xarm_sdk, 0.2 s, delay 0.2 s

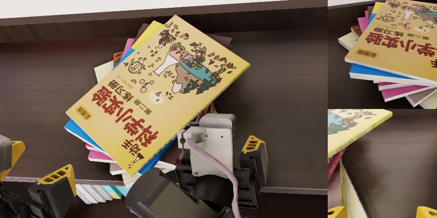R 370 170 433, 94 -5 -33, -5 -100 2, 49. L 299 416 503, 88 -35 -31, -36 -93 4, 93. Camera 3 -4 1115, 50 33 -80, 17 -94 -29
right.set_servo_cartesian([369.7, 170.2, 432.5, 176.8, -70.9, 0.3])
right.set_gripper_position(446)
left.set_servo_cartesian([299.4, 416.0, 503.4, 173.3, -71.8, -14.8])
left.set_gripper_position(842)

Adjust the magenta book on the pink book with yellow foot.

right.set_servo_cartesian([369.7, 170.2, 432.1, 176.6, -70.7, 0.6])
right.set_gripper_position(451)
left.set_servo_cartesian([290.3, 417.1, 501.5, 176.8, -71.0, -16.7])
left.set_gripper_position(850)
